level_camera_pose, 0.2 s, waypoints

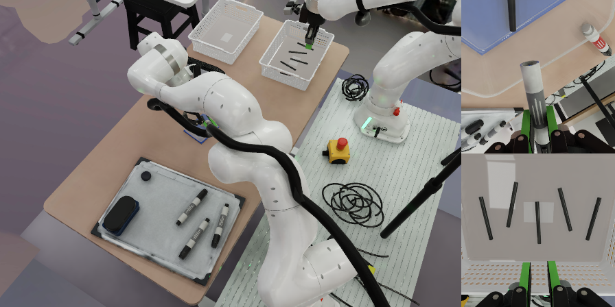R 312 1037 1152, 0 100 0, 41 0 91, 22. L -66 1041 759, 55 73 -41, 79 -30 54, 19. Camera 1151, 0 85 53, 100 0 0
R578759538500600500541500591022 L484760440555573459579470554019

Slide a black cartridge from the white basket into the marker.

R579776538500600500540500592022 L484760440555573459579470554000
